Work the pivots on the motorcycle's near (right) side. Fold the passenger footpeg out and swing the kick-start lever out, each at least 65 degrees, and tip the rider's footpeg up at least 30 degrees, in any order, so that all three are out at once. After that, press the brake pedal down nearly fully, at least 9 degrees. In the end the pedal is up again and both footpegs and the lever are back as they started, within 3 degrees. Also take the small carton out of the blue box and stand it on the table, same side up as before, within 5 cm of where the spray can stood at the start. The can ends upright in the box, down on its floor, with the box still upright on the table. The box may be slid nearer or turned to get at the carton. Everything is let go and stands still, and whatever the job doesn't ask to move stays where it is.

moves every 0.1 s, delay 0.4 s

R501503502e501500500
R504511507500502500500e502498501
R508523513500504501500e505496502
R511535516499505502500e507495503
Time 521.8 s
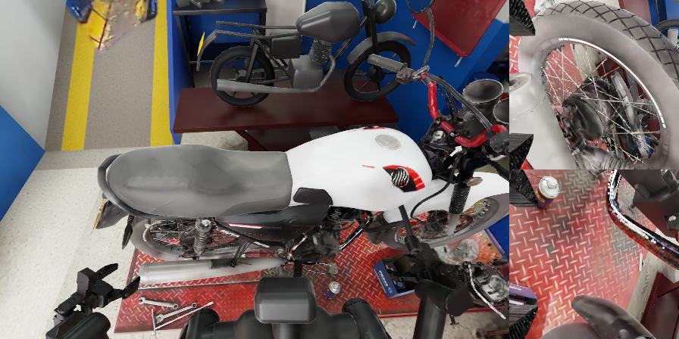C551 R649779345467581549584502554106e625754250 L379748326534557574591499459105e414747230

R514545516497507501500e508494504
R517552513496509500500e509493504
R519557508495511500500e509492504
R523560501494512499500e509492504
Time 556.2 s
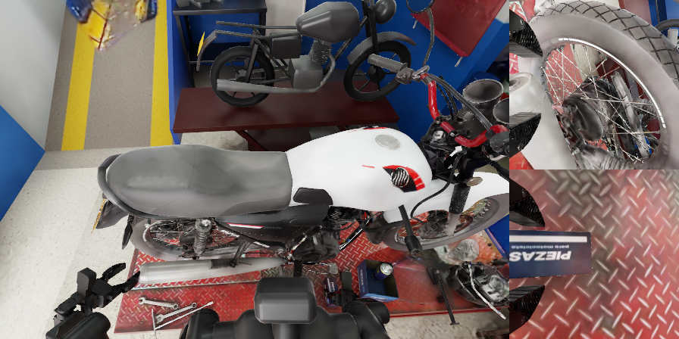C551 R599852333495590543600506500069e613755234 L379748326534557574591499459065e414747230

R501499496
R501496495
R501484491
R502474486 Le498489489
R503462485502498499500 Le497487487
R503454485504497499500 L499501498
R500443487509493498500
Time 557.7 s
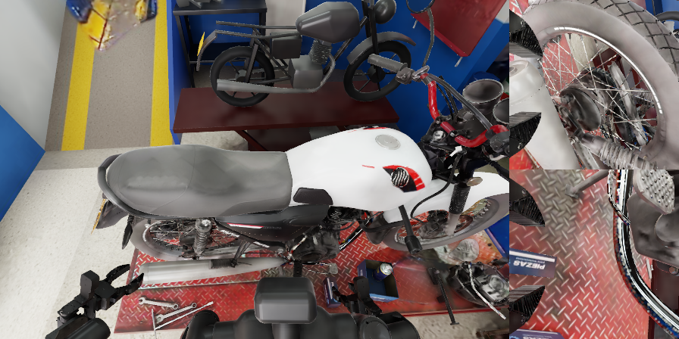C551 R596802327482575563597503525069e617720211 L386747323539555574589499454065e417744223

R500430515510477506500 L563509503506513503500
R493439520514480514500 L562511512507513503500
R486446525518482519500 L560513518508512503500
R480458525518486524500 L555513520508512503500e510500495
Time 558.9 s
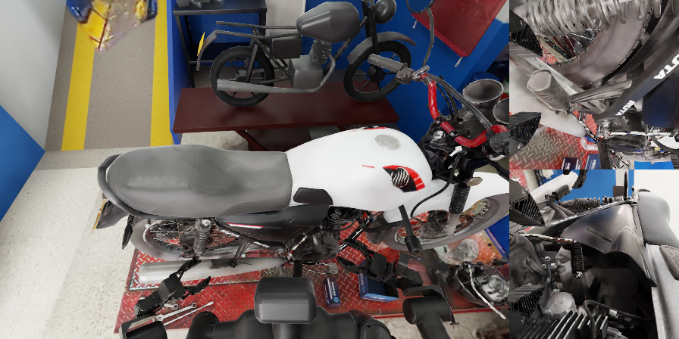C551 R578734346411500546546505589069e635724230 L450754328567541562559522422065e440751212

R497501502
R500502501
R500502501
R500502501
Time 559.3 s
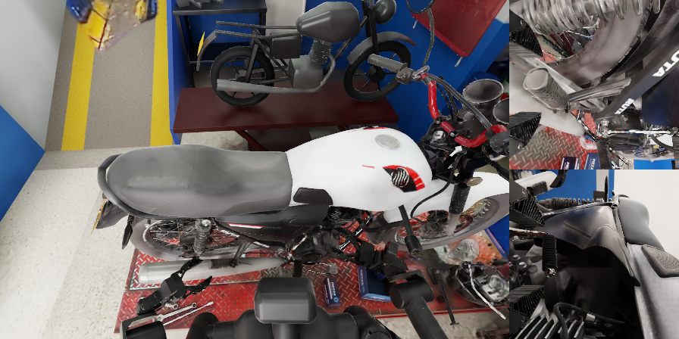C551 R569729353410490542542503591069e640729242 L451754329567540562559522422065e437748211

R500502501
R500502501
R500502501
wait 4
R492500505 L507503506
R484498511 L513507512
R476496512 L518510516
R474496513 L520510517e487499507
R479497507 L517507509500500500500e493495499
R486497501 L514507499500499500500
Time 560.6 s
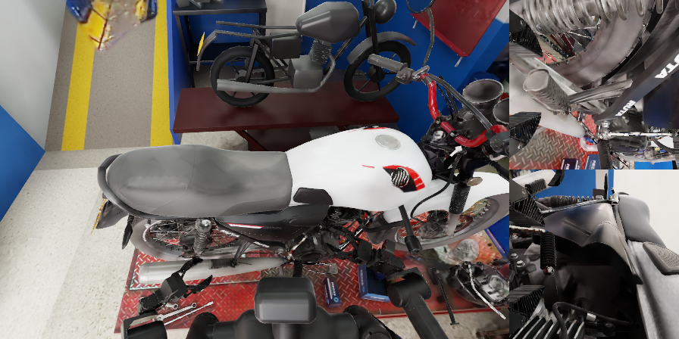C551 R567729356410490543543504590069e641729244 L452756331567540563559522423065e436748211

R495498488 L511505486501497500500
R502499476 L512503476502496500500
R505499469 L514505473502495500500e533464463
R503499465 L516506473502494500500e530455464
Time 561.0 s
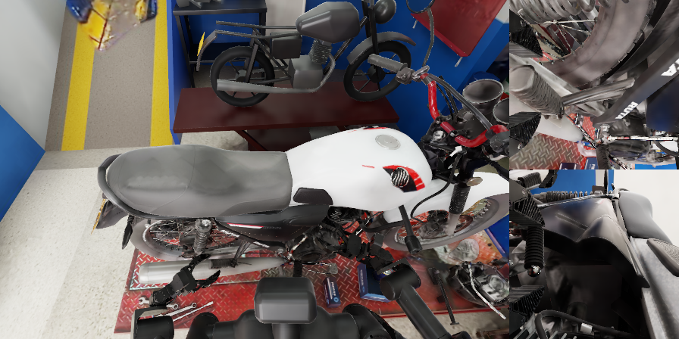C551 R559728360410490542542504591069e643730250 L458759336566540563560523423065e434747211

R498499463 L519509473501494500500
R496499464 L521510477501494499500
R491498465 L524510483502493499500e526459482
R487498466 L525510487502493499500e516457485
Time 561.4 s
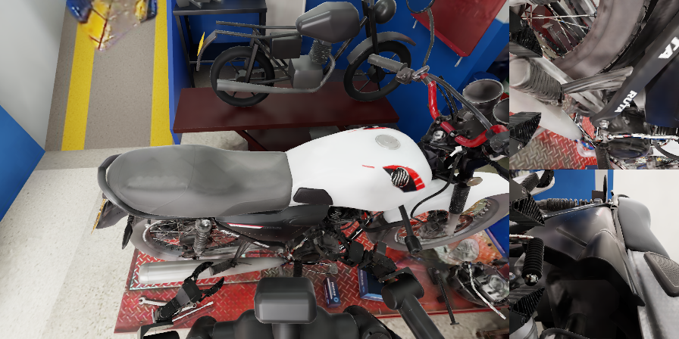C551 R559727351410490542542504591070e639729241 L462760328561538570565527429065e446739201

R483498471 L525510489501495499500
R481498477 L520508494501495499500
R487500485 L512504497501497499500e490484497
R493502491 L506502498e476486498
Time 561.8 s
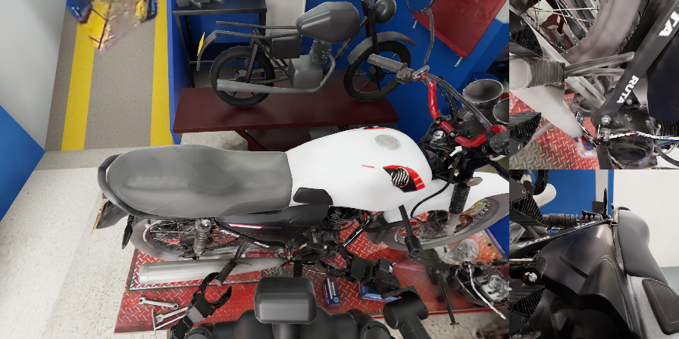C551 R557727337410490542542504591070e631726227 L469764320553535578572531437065e459724191

R502516496 L503502498
R507528499
R507537495501499494500 Le476490501
R503538488502498488500 Le468487502
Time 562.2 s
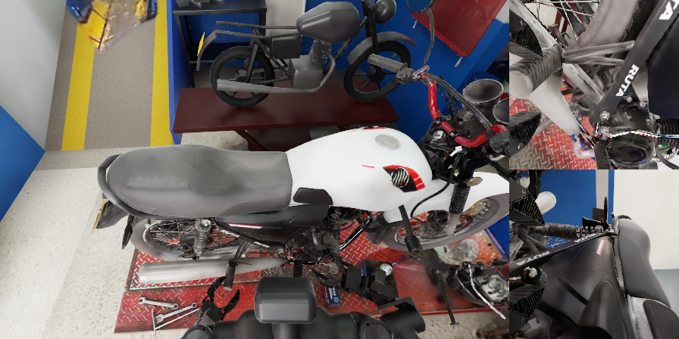C551 R551727329410490542542504591070e626724219 L475766318548533581575532443065e461715189

R498544478503497480500 L502502498
R494551470504496473500
R492553468505495472500 Le477490504
R492554469505495473500 Le471487505
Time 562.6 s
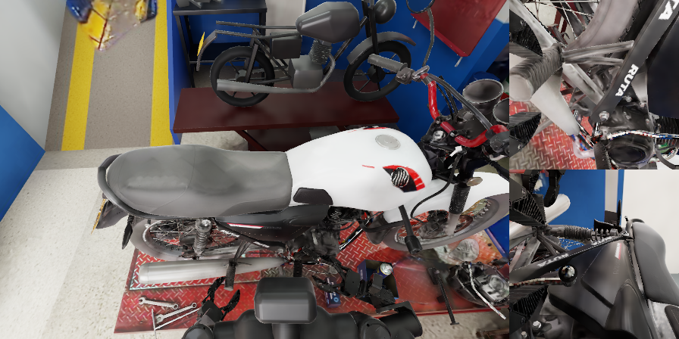C551 R553739327409495541541499591070e624725218 L476766318548533581576532443065e453712189

R492554479503497482500 L502501498
R491553488501498490500
R492550497500499496500 Le486494504
R492542502 Le483493505
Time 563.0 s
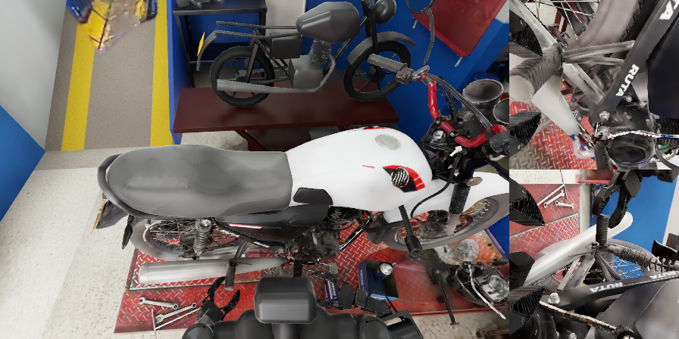C551 R550762316411529536530479593070e620721213 L476766318548533581576531443065e446708190

R487532506 L502500499
R482523508
R478511509
R478505509
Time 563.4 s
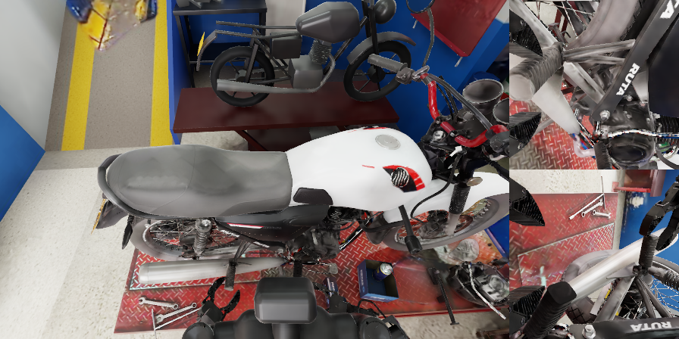C551 R547783312416541534525473593070e619725214 L476766318548533581575531442065e441706191

R485491509 Le491496503
R492482508 Le490496503
R498477508
R500473509
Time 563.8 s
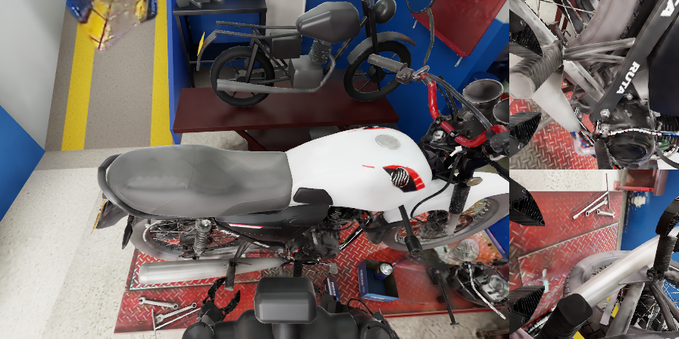C551 R541792315416541534525473593070e618733218 L476766318549533581575531442065e438705192

R500474510
R500477512
R501481512
R501483512e508503509
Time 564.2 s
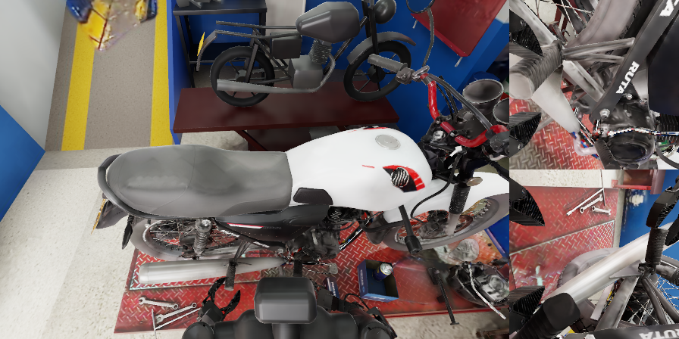C551 R538786318415541534525474593070e619735219 L476766318549533581575531442065e436704193

R501491507e506501506
R500496503
R500498501
R500498501
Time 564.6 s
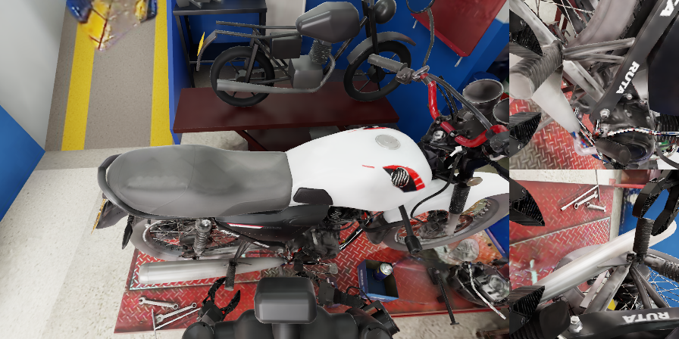C551 R538778323415541534525474593070e620736221 L476766318549533581575531442065e436704193

R500498501
R500498501
hold
hold
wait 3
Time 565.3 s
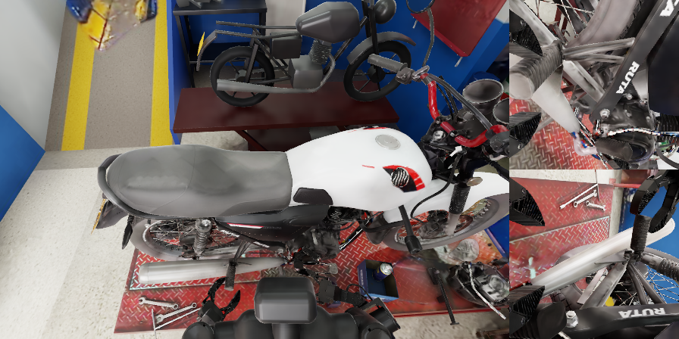C551 R538777324415541534525473593070e621735222 L476766318549533581575531442065e436704193

R507498492
R514497484
R522497484497502500500
R527495488495503501500
R538488497492506503500
R547483504489508504500
R552482507489509504500
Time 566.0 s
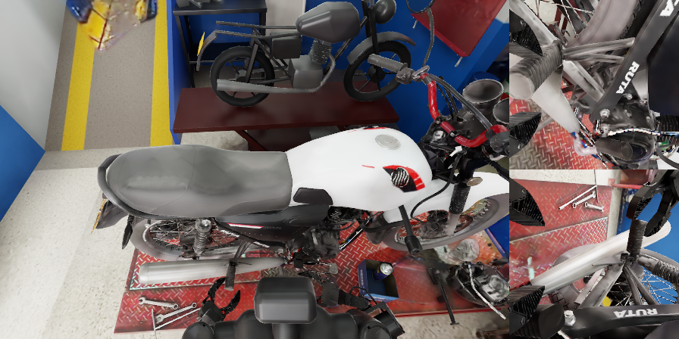C551 R542774321415540534525473593070e620731219 L476766318549533581575531442065e436704193

R552481507489509504500
R543488508491508503500e506484499
R534494509494506501500e509489503
R524504513496503500500
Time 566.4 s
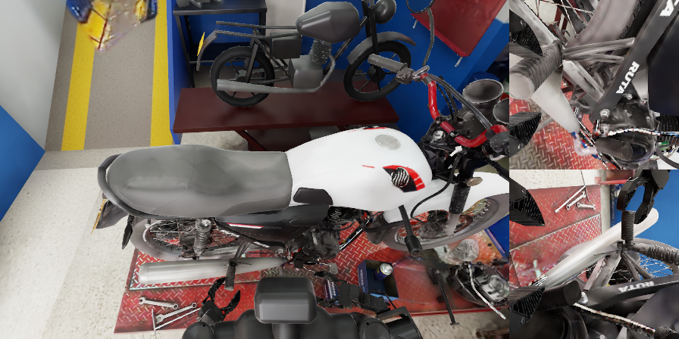C551 R557767320415537537534487593070e619724213 L476766318549533581575531442065e436704193

R519512519
R512517516
R508522510
R507524504
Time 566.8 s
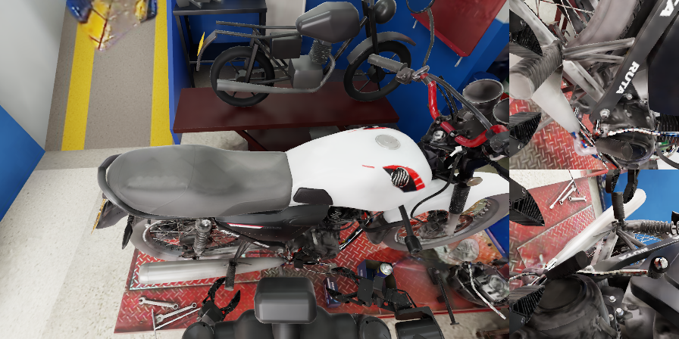C551 R572762323416537541543499590070e621719214 L476766318549533581575531442065e436704193

R508525502
R509525500
R512530498497501500500
R509527498497501500500
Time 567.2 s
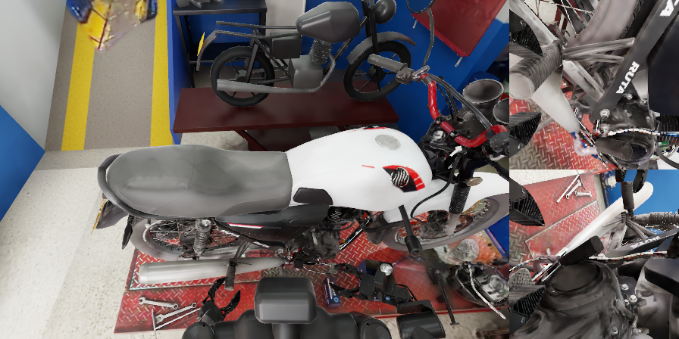C551 R577768329417538541543498590070e626724219 L476766318549533581575531442065e436704193

R507526498497501500500
R504518497
R501511497
R500507497
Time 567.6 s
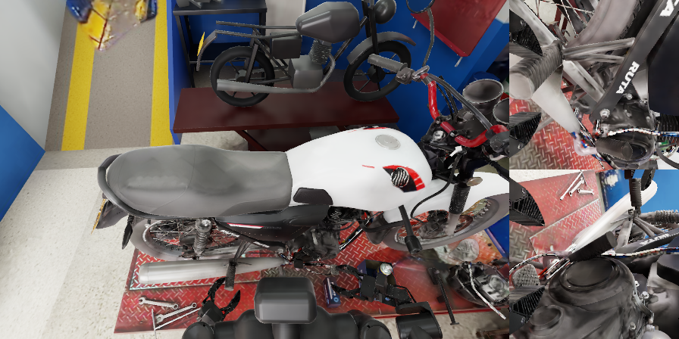C551 R580776330416536541543498590070e626728222 L476766318549533581575531442065e436704193

R500507497
R500507497
R500507497
R500507497
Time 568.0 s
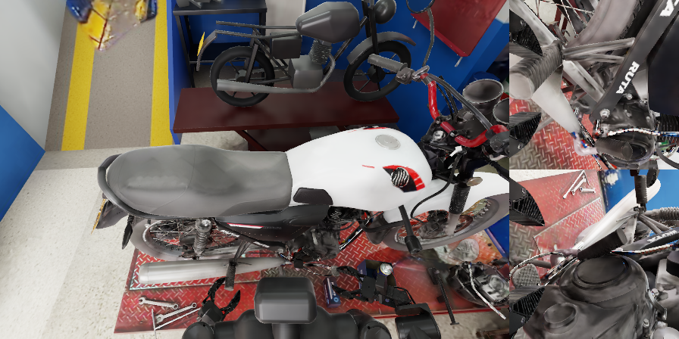C551 R582779330417536542544499590070e626729223 L476766318549533581575531442065e436704193

R500507497
R502511496
R503514496
R503513496
R502510496
R501509496
R501509496
R501509496
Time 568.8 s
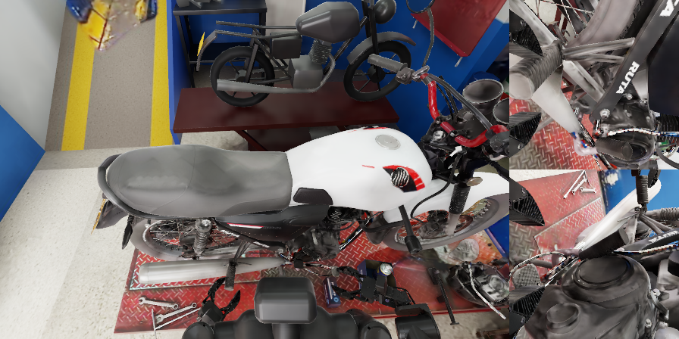C551 R582780330416536542544498590070e626730223 L476766318549533581575531442065e436704193

R501509496
R501509496
R501508496
R497499497
R494490498
R490480499
R488476499
R487472497
R486471496500500501500
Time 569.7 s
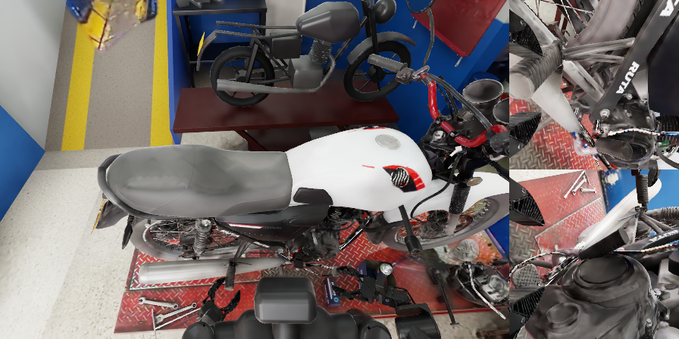C551 R582779330417536542544499590071e626729222 L476766318549533581575531442065e436704193

R480470487502499506500
R473466478505499511500
R466462472506498515500 L492497505499501500500
R462459469506498517500 L485494509
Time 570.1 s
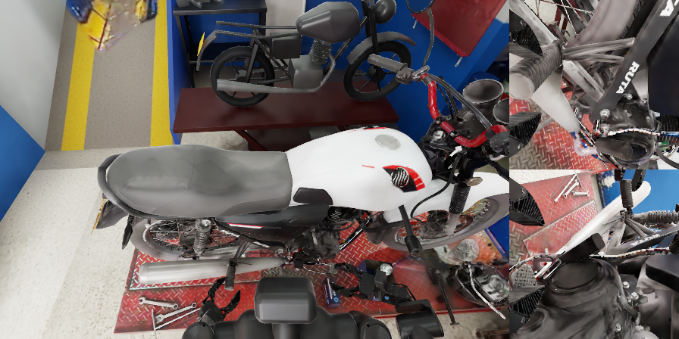C551 R576768330416536541544500590071e625725219 L476766318549533581575531442065e436704193

R461459470506498517500 L479490512500503500500
R462461471506498517500 L476489511499505500500
R463464481504499513500e493478490 L473489515499506502500
R463468491503499509500e508477498 L474490516498506502500
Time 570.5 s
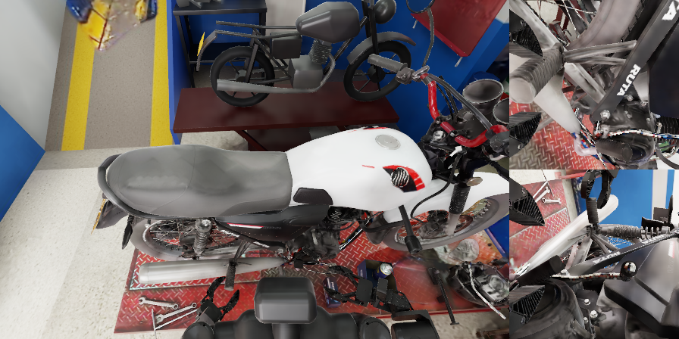C551 R564752321411518541542499591071e617722212 L474766319549534580575530441065e435704194

R463474498501498504500 L476491520498506501500
R466476507 L478492522498507501500
R476482508e521500512 L483495525498507501500
R486487507e523501514 L487496526498507501500
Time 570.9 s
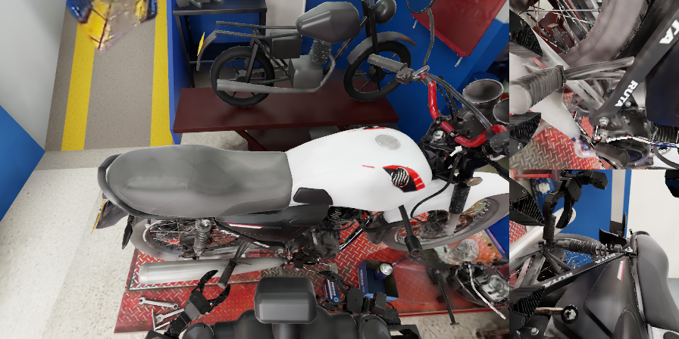C551 R549736313409496540540499592071e609717205 L466762323556536575571527434065e427706197

R504496510 L492497521499506501500
R518500514 L495499517500504501500
R526504519 L498500512
R529505523e523506521 L499500509499501500500
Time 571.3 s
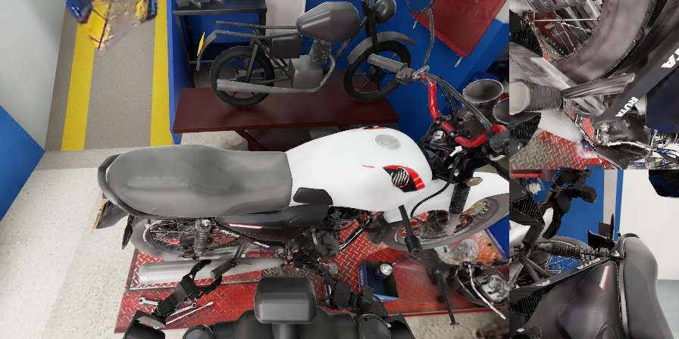C551 R538727316408493540540499592071e615716209 L459759332563539567564523426065e415711206

R527505528e526508526 L499500506
R524505530 L499500503
R519504534
R515504536
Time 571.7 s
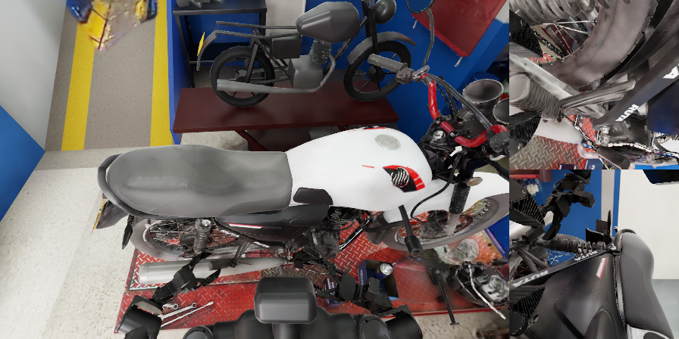C551 R545726322408492539539500592070e622718215 L458759338567540563559522423065e407713215

R508503535
R504502533
R500502524
R499502517
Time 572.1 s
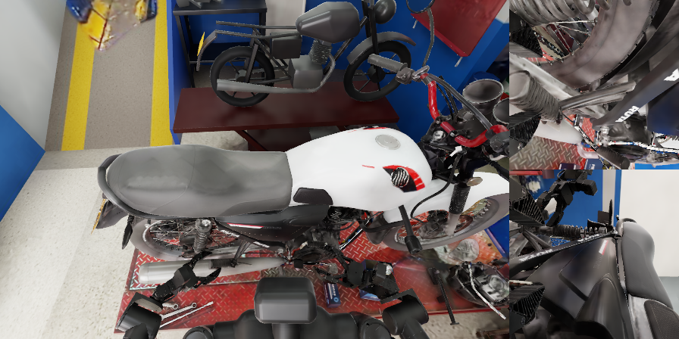C551 R553727334408493539539500592070e633722226 L458759339567541562559522422065e406713216

R498502511
R498502508
R499502504
R500502502
